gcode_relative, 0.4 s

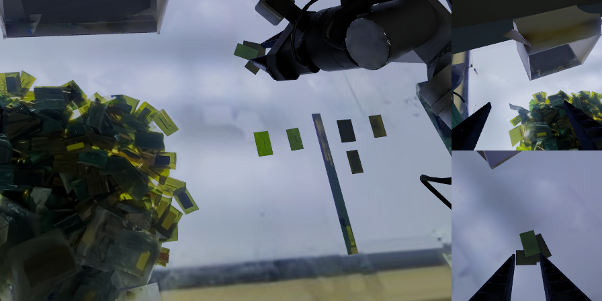R 545 -130 41, 36 36 -86, 75 -65 4, 35. L 445 320 227, 81 -21 -55, -27 -96 -3, 103. Camera 159 193 847, 26 -27 -93, -15 -96 24

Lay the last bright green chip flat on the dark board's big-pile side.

T1 G91 G1 X8.2 Y-0.5 Z-4.9 A0.0 B-1.1 C4.9 S34.5
